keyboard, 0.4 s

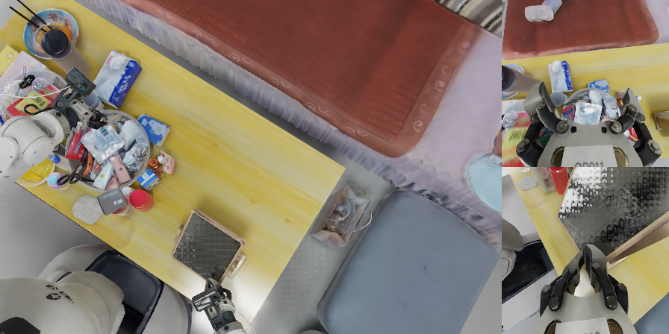R -105 1389 -68, -39 47 79, 90 -1 44, 0. L -375 1201 411, 52 60 61, 76 -1 -64, 126. Camera 1466, 1 98 19, 100 -1 0

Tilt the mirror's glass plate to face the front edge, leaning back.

R> d4 f9 w4
